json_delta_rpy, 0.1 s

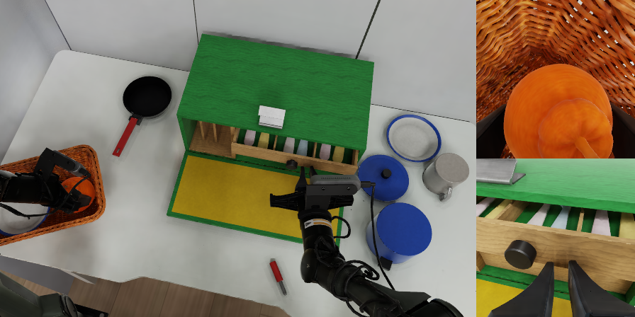R 385 -122 170, 93 19 -31, 20 -98 1, 12. L 279 402 51, 33 -29 -90, -32 -93 18, 76. Camera 12 -48 990, 42 8 -91, 20 -98 0

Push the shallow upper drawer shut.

{"right": {"position": {"x": 5.7, "y": 0.2, "z": 0.1}}, "left": {"grip": 0.70}}
